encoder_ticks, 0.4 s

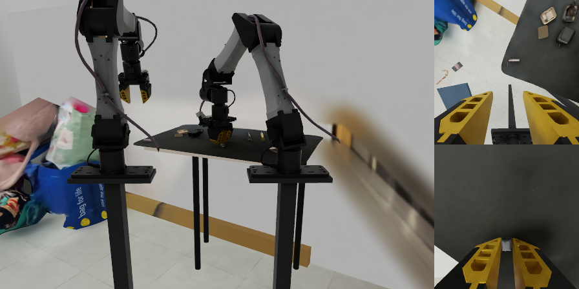R joints 30 115 76 -51 0 -10, 309 -54 12, -1 -1 -100, 64 -77 0, 15. L joints 1 88 76 -64 1 4, 322 237 163, 24 0 -97, -4 -100 -1, 46. Camera -806 -43 312, 96 0 -27, 0 -100 0
2384,3360,2908,1464,2054,1930,15,2060,3051,2916,1316,2055,2088,46

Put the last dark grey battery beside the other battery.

2386,3284,2898,1441,2053,1933,7,2060,3051,2916,1316,2055,2088,47
